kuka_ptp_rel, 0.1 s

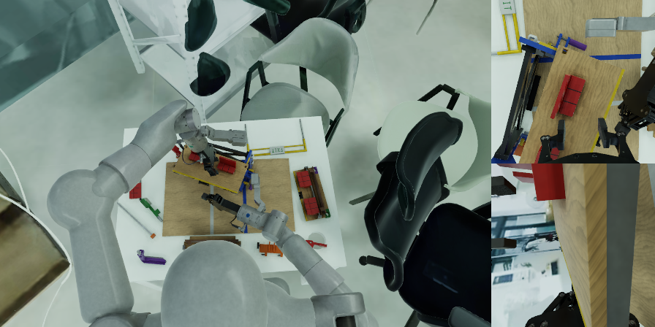R joints 3 20 -35 -93 107 25 -3, 412 77 118, 50 85 -17, -10 -14 -99, 0. L joints -104 11 126 -59 -61 27 -63, 494 37 188, -10 -26 -96, -100 3 10, 43. Camera 18 -35 1278, 40 -2 -92, -7 -100 -1

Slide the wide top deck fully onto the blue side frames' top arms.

R: PTP_REL {A1 -0.47, A2 0.06, A3 -0.10, A4 -0.68, A5 -0.16, A6 -0.35, A7 -0.23}
L: PTP_REL {A1 0.32, A2 -0.56, A3 0.03, A4 1.04, A5 0.07, A6 -0.23, A7 -0.38}
L: GRIP(41.9)
